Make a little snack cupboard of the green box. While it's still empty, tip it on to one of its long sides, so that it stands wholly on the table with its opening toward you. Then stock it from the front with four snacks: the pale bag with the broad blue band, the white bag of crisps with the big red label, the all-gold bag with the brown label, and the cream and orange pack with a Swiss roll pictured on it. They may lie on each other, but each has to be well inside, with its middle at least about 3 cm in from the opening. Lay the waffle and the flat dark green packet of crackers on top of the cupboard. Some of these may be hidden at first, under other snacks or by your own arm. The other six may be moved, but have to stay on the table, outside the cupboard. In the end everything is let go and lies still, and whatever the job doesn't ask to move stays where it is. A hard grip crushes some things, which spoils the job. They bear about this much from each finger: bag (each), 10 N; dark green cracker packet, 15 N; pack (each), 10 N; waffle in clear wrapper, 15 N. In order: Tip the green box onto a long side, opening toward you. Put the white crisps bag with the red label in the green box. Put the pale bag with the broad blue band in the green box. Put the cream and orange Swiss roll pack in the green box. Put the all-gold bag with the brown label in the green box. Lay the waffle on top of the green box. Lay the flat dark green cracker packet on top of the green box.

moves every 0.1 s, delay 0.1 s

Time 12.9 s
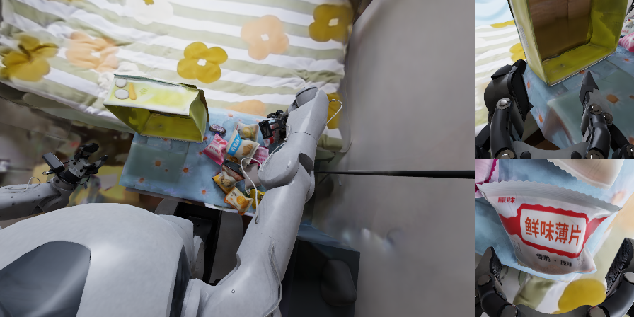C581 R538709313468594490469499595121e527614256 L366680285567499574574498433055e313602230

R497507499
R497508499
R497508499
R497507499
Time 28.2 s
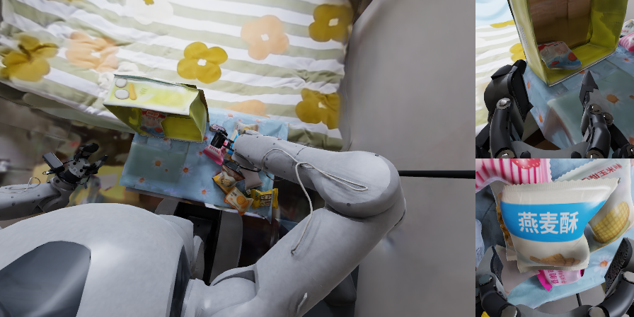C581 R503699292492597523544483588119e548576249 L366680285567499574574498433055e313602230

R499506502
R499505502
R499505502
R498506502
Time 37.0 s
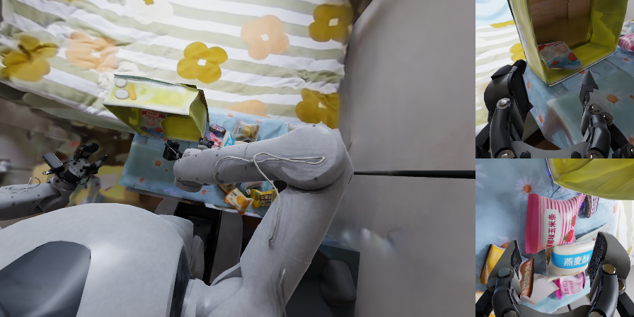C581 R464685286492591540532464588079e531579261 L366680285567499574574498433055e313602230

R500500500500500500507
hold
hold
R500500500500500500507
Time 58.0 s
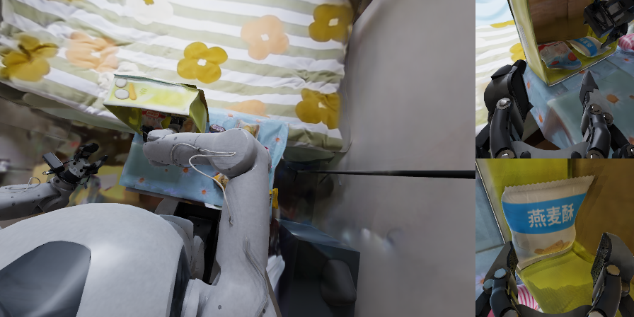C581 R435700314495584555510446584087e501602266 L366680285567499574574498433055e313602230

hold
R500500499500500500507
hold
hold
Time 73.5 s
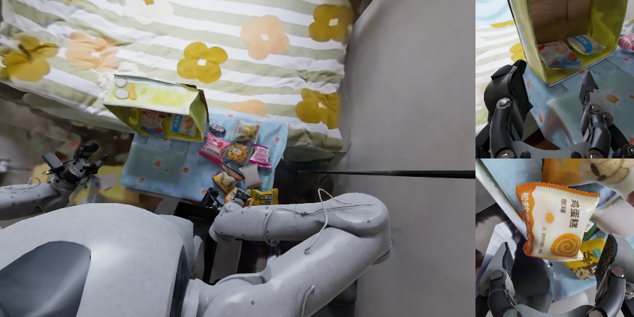C581 R499703234509598516548482586097e560600232 L366680285567499574574498433055e313602230

R501507500
R501506501
R500506501
R500506501
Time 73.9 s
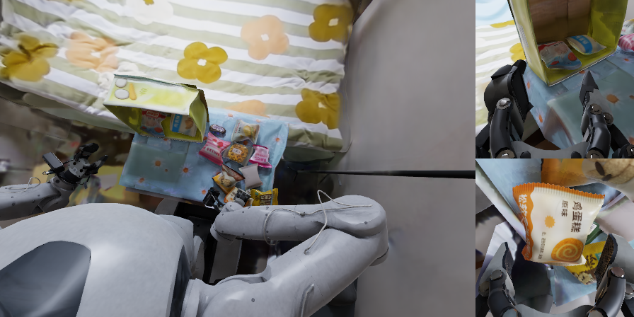C581 R500705234509598516549482585097e560602230 L366680285567499574574498433055e313602230

R500507501
R500507501
R500506501e501505496
R499506501e501506495
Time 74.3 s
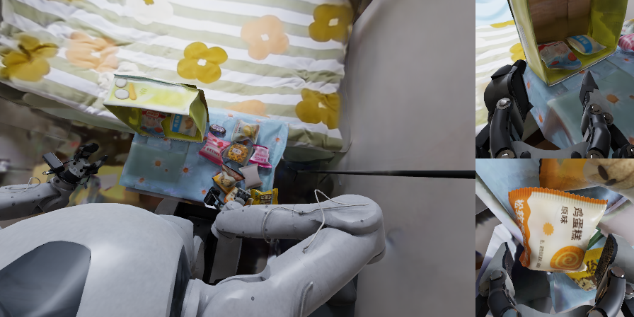C581 R500708235509598516549482585097e560603231 L366680285567499574574498433055e313602230

R501506500
R501507500
R501507501
R500506501
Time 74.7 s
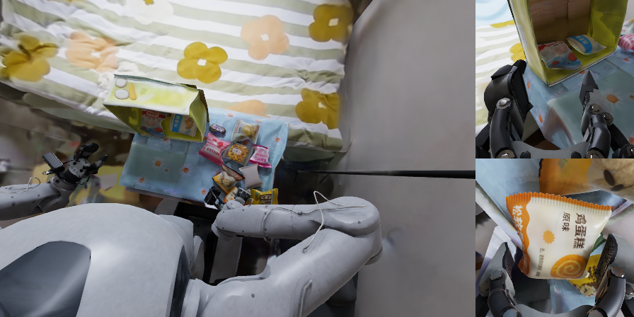C581 R500710235509598516549482585097e560605230 L366680285567499574574498433055e313602230

R500506501
R500506501
R500507501
R499507501
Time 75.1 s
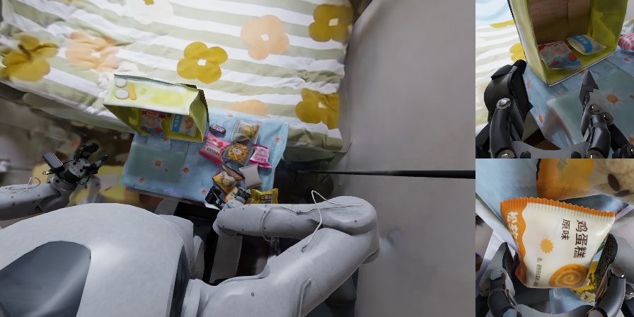C581 R501713235509598516549481585097e559606230 L366680285567499574574498433055e313602230

R499506500
R499503500
hold
hold
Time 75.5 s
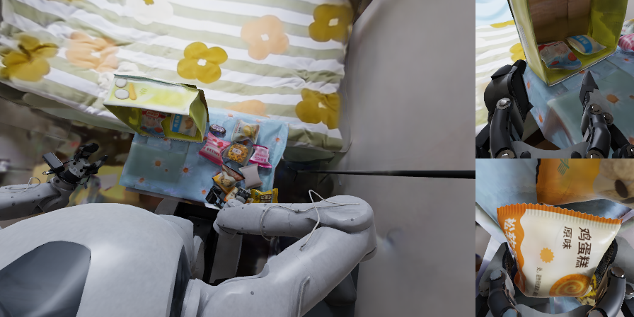C581 R501715236509598516549482585097e559607230 L366680285567499574574498433055e313602230

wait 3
R500500500500500500495
R500500500500500500495
R500500500500500500494
R500500500500500500494
R500500500500500500494
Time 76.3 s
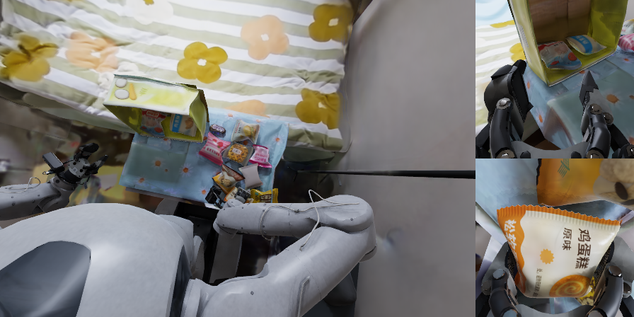C581 R500715236509598516549482585090e559607230 L366680285567499574574498433055e313602230

R500500500500500500494
R500500500500500500494
R500500500500500500494
R500500500500500500494
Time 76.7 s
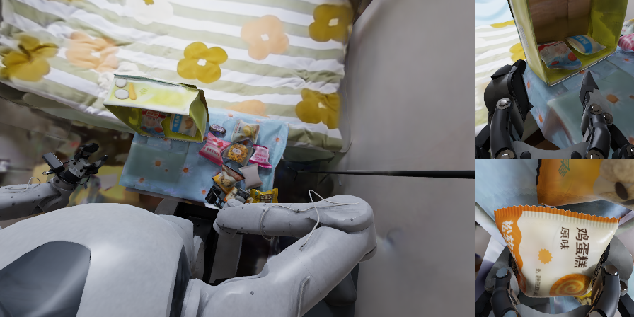C581 R500715236509598516549482585083e559607230 L366680285567499574574498433055e313602230

R500500500500500500494
R500500500500500500494
R500500500500500500494
R500500500500500500494
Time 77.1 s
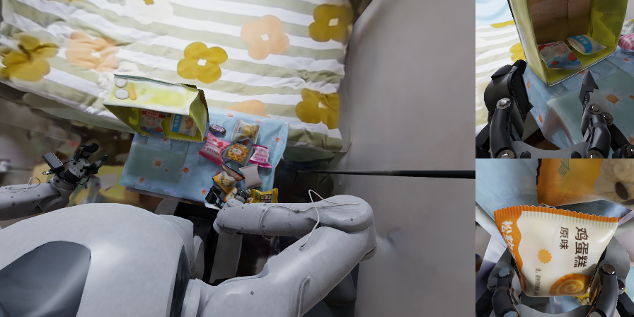C581 R500715236509598516549482585078e559607230 L366680285567499574574498433055e313602230

R500500500500500500494
R500500500500500500495
R500500500500500500507
R500496500
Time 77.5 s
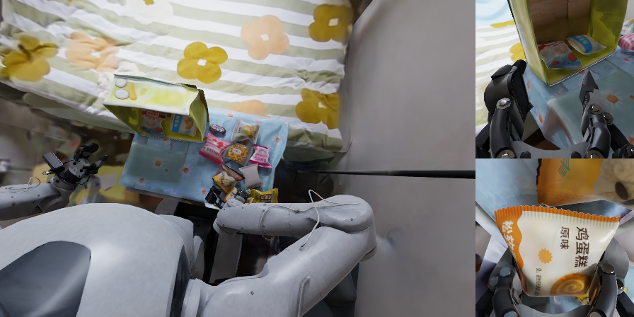C581 R500715236509598516549482585076e559607230 L366680285567499574574498433055e313602230

R500492500
R500483500
R501476499
R500475500
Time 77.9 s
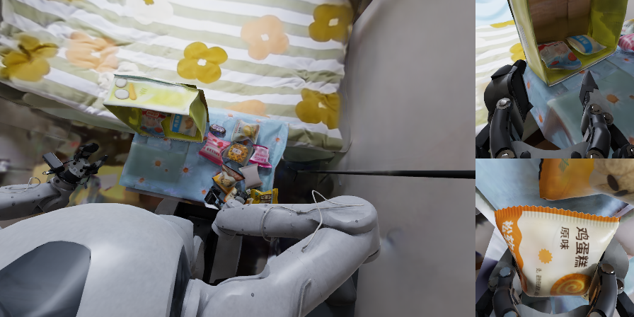C581 R500710235509598515549482586076e560605230 L366680285567499574574498433055e313602230

R500478501
R500485502
R501491501e505497492
R502495500e504499492
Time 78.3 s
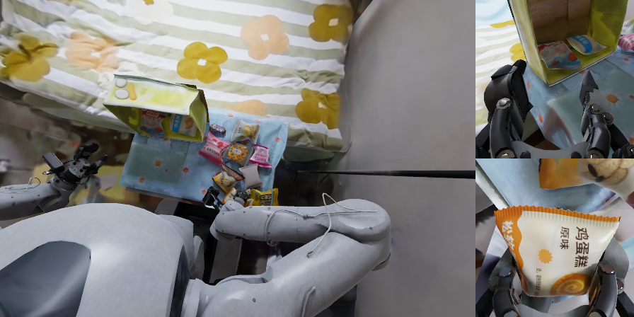C581 R500703235509598516549482586076e562601228 L366680285567499574574498433055e313602230

R501498499
hold
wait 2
R495496508502499500500
R490493516503498499500
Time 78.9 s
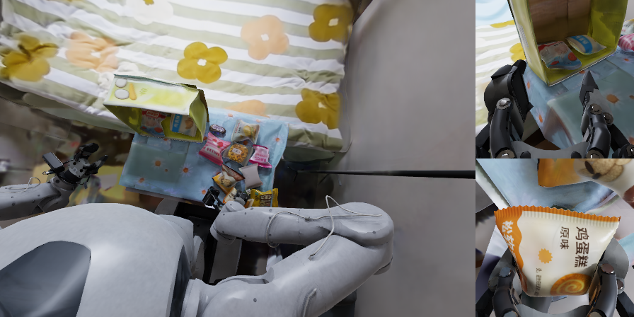C581 R500702235509598516549482585076e562601228 L366680285567499574574498433055e313602230

R476485533507495498500
R466480546511493498500
R456479552513491498500
R453480552514491497500
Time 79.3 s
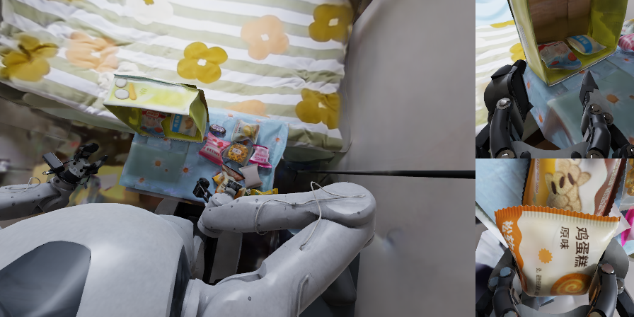C581 R490696248511596527542471586076e553603239 L366680285567499574574498433055e313602230

R447483550515490497500
R444485546515489496500
R441487543516489496500
R439489541517489496500
